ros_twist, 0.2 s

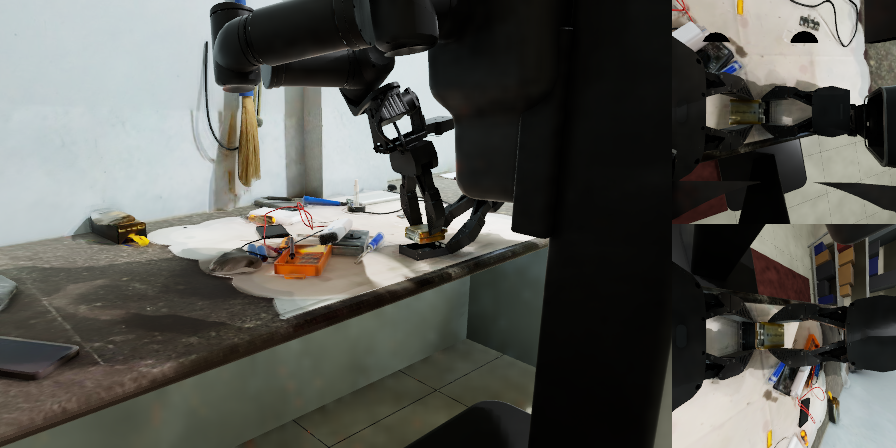R 153 -63 18, 13 75 -64, 98 -17 0, 58. L 160 -21 60, -4 -25 -97, -98 18 -1, 51. Camera -558 824 351, 74 -63 -25, -65 -76 0

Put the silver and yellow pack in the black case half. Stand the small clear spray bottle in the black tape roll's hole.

right_twist: {linear: {x: -0.003, y: -0.004, z: 0.002}, angular: {x: 0.00, y: 0.01, z: 0.04}}
right_gripper: {position: 0.017}
left_twist: {linear: {x: 0.000, y: 0.001, z: -0.014}, angular: {x: 0.00, y: 0.00, z: 0.00}}
left_gripper: {position: 0.008}
